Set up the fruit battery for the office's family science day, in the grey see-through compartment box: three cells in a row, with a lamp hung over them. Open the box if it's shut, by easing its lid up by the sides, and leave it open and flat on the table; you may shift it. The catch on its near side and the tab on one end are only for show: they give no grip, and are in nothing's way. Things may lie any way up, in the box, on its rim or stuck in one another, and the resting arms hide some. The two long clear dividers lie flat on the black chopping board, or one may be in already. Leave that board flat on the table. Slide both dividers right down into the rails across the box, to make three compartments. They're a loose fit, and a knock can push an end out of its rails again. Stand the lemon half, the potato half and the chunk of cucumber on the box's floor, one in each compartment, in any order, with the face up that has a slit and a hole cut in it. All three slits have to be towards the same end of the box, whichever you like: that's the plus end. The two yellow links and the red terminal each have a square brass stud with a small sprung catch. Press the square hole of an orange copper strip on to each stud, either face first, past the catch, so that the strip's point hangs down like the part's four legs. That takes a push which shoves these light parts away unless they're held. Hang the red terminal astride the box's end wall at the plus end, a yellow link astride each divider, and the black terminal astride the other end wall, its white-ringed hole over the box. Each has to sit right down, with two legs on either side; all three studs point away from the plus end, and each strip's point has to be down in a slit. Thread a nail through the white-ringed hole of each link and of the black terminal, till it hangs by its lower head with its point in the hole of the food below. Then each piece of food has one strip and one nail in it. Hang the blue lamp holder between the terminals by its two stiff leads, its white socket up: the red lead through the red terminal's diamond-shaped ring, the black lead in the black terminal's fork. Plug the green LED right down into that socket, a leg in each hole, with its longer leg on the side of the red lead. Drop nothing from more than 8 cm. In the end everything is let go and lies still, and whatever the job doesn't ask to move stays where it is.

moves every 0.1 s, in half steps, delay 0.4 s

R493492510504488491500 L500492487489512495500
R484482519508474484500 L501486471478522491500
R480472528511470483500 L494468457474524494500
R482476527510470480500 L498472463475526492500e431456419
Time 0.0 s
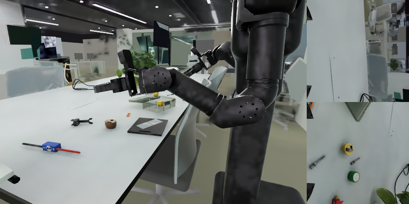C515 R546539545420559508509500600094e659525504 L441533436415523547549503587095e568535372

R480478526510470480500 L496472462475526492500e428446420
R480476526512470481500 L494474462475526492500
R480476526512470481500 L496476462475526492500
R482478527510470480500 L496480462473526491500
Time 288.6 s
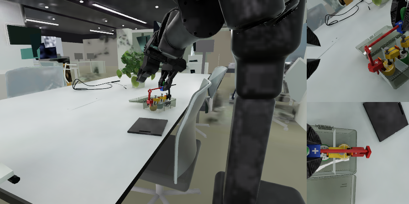C515 R513545482466586462425499567020e583439548 L484524445454560566490570430021e536474323

R491500491
R491500491
R491500491
R494498495
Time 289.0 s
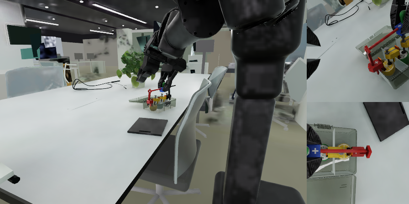C515 R512546481466586463425499567020e582439547 L484524445454560566490570430021e536474323

R496498498
hold
hold
R494500495
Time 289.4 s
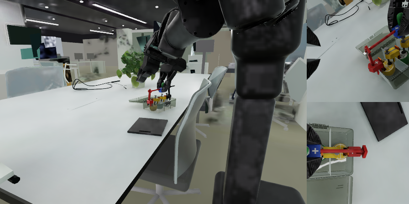C515 R511546480466586463425499567020e580439546 L484524445454559566490570430021e536474323

R489500490
R488500488
R489500490
R492500494
R492500494
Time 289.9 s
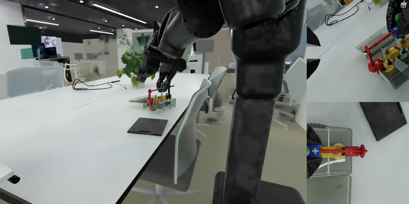C515 R510546479466586463425499567020e579439545 L484524445454560566490570430021e536474323

R491500491
R491500491
R496500496
hold
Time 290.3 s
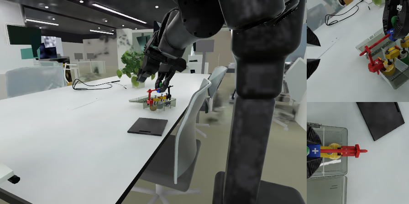C515 R508546477466586463425499567020e577439544 L484524445454560566490570430021e536474323

hold
hold
R499502502
R500504500496500503490
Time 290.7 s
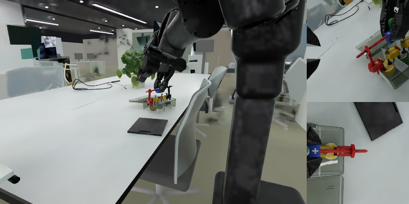C515 R506546476466586463425499567020e576440543 L484524445454560566490570430021e536474323

R500504500496500503516
R504504502500500500516
R501502503500500500513
R502500501500500500506
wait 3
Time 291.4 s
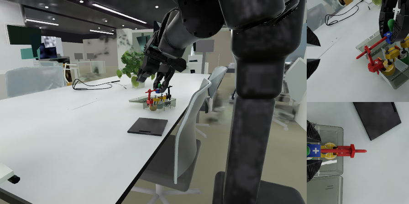C515 R506547476465585461425499567031e577441543 L484524445454560566490570430021e536474323

hold
R510478512
R518456522501500498500
R519446525
R518446522
R520446523503500499500
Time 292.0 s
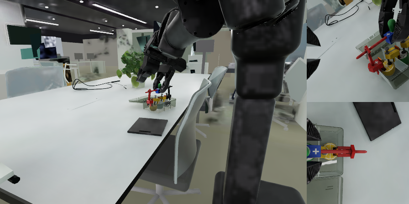C515 R507546476465585461425499567035e577440544 L484524445454560566490570430021e536474323

R520444523
R512466512e528496516
R503488504e511510510
hold
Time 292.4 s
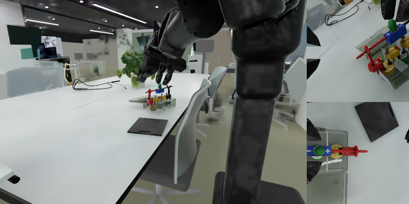C515 R511536481466586462425500567035e585434547 L484524445454560566490570430021e536474323

hold
hold
hold
hold
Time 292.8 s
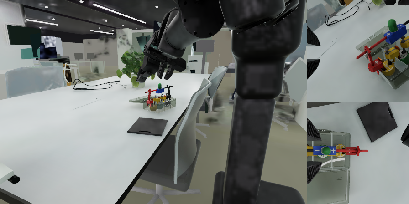C515 R513530483466586463426499567035e590432549 L484524445454560566490570430021e536474323

hold
hold
hold
hold
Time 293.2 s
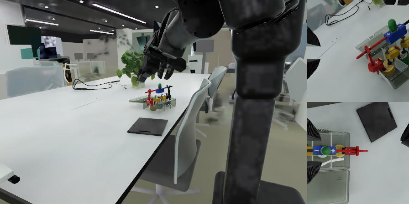C515 R513530483466586463425499567035e590432549 L484524445454560566490570430021e536474323

hold
hold
hold
hold
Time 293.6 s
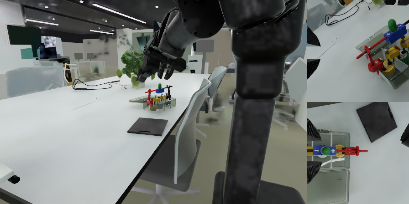C515 R513530483466586463425499567035e590432549 L484524445454560566490570430021e536474323

hold
hold
hold
hold
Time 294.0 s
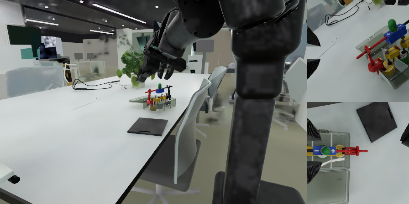C515 R513530483466586463425499567035e590432549 L484524445454560566490570430021e536474323

done
